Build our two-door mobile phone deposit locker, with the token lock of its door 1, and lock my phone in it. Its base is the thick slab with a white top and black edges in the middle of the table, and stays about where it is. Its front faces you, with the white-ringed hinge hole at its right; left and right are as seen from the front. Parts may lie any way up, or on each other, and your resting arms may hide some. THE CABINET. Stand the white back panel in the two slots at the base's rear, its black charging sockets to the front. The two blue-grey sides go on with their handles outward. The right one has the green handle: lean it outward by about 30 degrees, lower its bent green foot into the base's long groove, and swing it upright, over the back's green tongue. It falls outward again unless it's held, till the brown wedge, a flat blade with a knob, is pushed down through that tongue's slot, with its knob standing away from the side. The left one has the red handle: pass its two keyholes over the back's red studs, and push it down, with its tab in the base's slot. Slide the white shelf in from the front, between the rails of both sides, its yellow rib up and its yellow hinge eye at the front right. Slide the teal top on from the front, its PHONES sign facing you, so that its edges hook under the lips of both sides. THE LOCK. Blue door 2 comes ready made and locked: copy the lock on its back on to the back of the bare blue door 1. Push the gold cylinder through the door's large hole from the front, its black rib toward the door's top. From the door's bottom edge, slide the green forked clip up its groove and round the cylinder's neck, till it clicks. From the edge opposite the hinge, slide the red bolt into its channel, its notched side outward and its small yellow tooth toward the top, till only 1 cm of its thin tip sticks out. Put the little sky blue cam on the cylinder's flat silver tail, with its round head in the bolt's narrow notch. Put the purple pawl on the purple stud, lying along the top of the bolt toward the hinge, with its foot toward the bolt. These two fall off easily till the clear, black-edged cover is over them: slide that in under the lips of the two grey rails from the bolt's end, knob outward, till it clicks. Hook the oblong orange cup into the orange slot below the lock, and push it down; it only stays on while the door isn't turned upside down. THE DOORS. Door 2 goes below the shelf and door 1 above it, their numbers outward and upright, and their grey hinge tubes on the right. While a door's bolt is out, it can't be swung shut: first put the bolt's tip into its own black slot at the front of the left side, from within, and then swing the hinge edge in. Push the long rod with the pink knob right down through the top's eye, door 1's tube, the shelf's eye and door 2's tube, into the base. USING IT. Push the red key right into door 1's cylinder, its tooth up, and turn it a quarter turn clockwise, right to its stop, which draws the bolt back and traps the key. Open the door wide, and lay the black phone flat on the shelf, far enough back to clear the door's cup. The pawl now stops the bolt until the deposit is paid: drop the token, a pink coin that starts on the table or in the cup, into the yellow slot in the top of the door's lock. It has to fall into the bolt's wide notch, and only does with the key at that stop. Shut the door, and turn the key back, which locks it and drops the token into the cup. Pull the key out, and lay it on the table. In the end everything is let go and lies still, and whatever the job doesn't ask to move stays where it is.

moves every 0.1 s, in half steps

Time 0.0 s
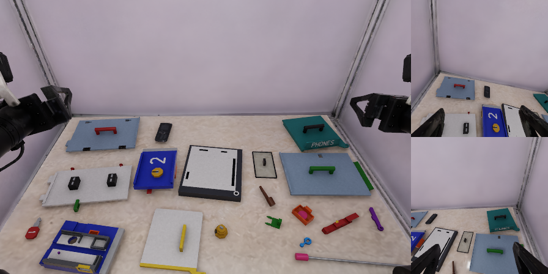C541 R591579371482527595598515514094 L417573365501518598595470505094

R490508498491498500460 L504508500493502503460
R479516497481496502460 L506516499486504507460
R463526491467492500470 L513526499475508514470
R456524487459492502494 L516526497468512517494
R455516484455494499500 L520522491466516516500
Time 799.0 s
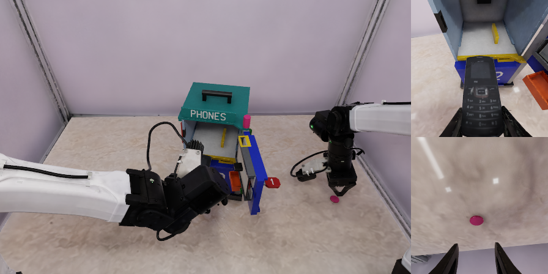C541 R596653372525597498514498599045 L492624355513552584599500484047

L497496504
hold
hold
hold
hold
L502504519
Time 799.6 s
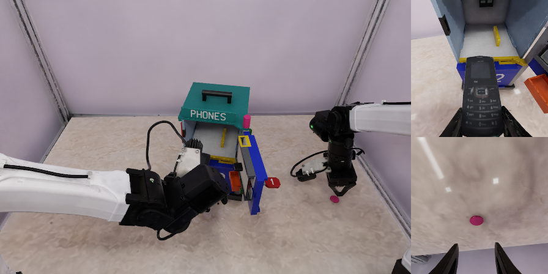C541 R596653372525597498514498599045 L492623355512551585599500485047

L505504540
L507506558
L514506567499504498490
L523504558498508496490
L528500546499512494490
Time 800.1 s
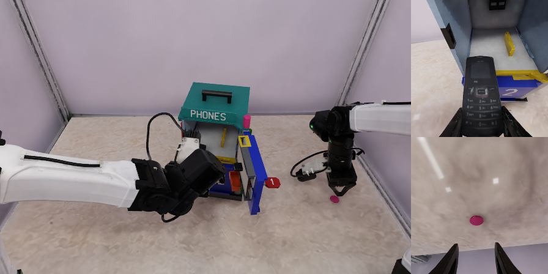C541 R596653372525597498514498599045 L490625367508550586599503489047

L531500538497512495490
L531498534497512495490
L531498532497510493490
L529500528497510493490
L525500519497510493490
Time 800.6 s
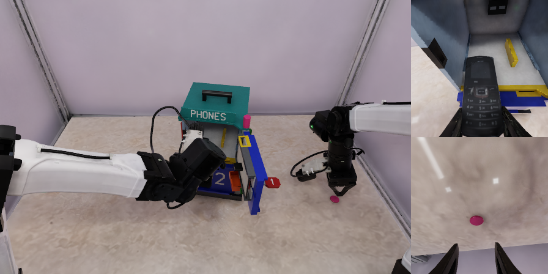C541 R596653372525597498514498599045 L492626374508550586599503489047

L525500515497510493490
L524498513497510493490
L525498515497508493490
L523498516497508493490
L520502510497508495490
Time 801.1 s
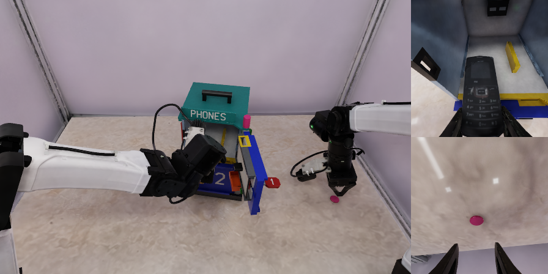C541 R596653372525597498514498599045 L492626377509550586599503488047

L520506504497508495490
L520506500497510495490
L519504498495508494490
L518504496495508494490
L516504497496508495490
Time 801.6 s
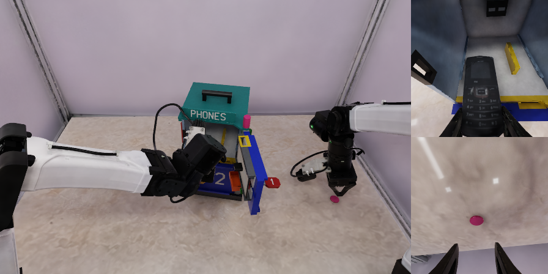C541 R596653372525597498514498599045 L493626378509549587599503488047

L516504497496508495490
L516504497495508494490
L514502498496506495490
L510500498497504495490
L506500499
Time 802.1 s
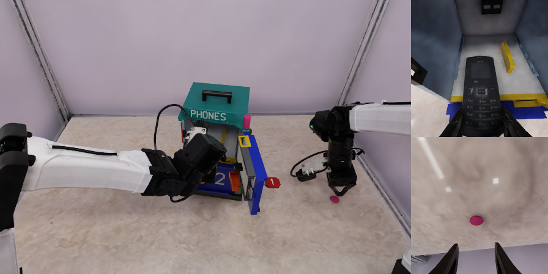C541 R596653372525597498514498599045 L495627378513551585599501485047

hold
hold
hold
hold
L497500499500500500514
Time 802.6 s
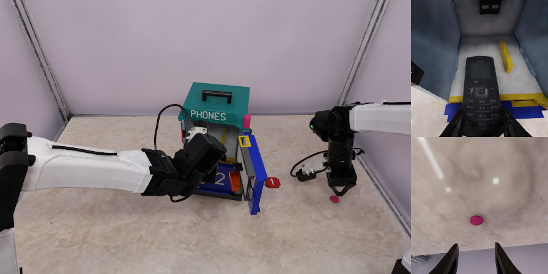C541 R596653372525597498514498599045 L495627377514551585599500484047

L497500499500500500514
L498500501500500500514
hold
L497502499
L496502497
L498502496
L498502496
L498502496
L496502497
L497502499
L499502498
L499502498
L499502498
L499502498
hold
L497502499
L497502499
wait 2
L496490478
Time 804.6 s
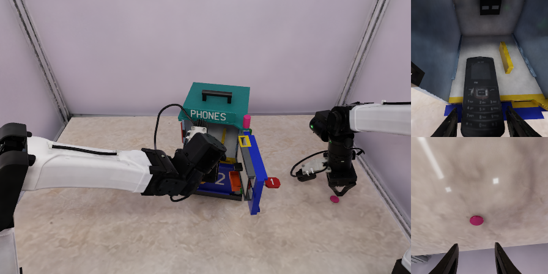C541 R596653372525597498514498599045 L495627378514551585599500484060

L495480456
L493470439499500498500
L489458430501498493500
L490464445502490477500
L486478469502482466500
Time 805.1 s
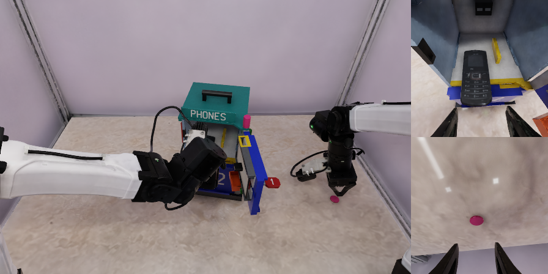C541 R596653372525597498514498599045 L495623369517552584598495483060

L485496487502478457500
L489500496501476451500
L496492497502476444500
L502478499505476436500
L504470500505476431460
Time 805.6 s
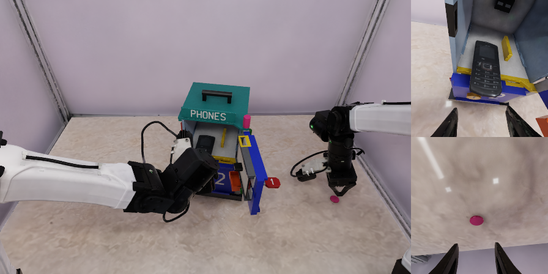C541 R596653372525597498514498599045 L492628367519551584596472495054

L504472500504478429460
L505474502503478430460
L504476503503480430478
L505476502501480431485
L504476500501482431500
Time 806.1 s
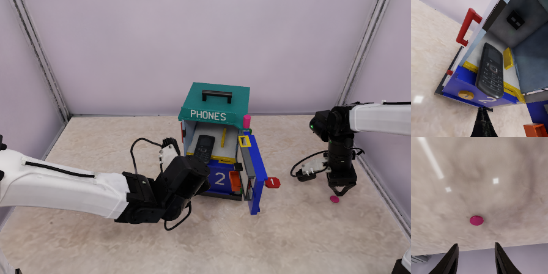C541 R596653372525597498514498599045 L492629366524545586581442507000

L508474498500484429500
L508476498498484430500
L510476498498486430500
L510476498497488428500
L509480496497488428500
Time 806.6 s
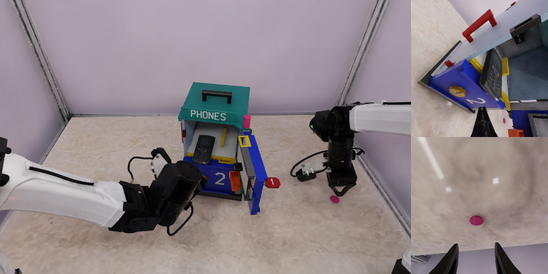C541 R596653372525597498514498599045 L492630366529538588556419516000

L509480496496490429500
L510478498496490431500
L510478498497492433500
L507482497498492444500
L507486497498494453500
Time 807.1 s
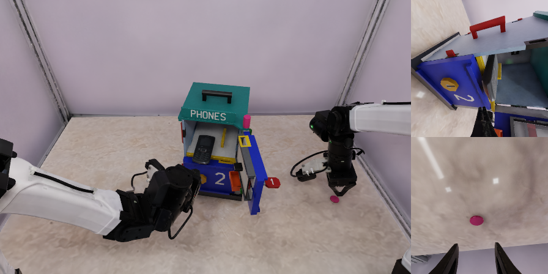C541 R596653372525597498514498599045 L493629365535530589526406522000

L510488507500496467500
L509490515501500478500
L511496524500500487500
L510502531501500493500
L513502536
